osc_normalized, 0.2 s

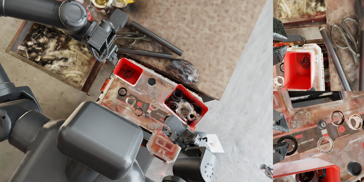R 211 -180 17, 11 41 -90, 97 -26 0, 23. L 313 171 161, 0 0 -100, -4 -100 0, 15. Camera 148 -50 1061, 12 7 -99, 50 -87 0

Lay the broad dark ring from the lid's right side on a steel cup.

[-0.004, -0.003, -0.004, 0.000, 0.000, 0.000, 0.53, 0.000, 0.000, 0.000, 0.000, 0.000, 0.000, 0.65]
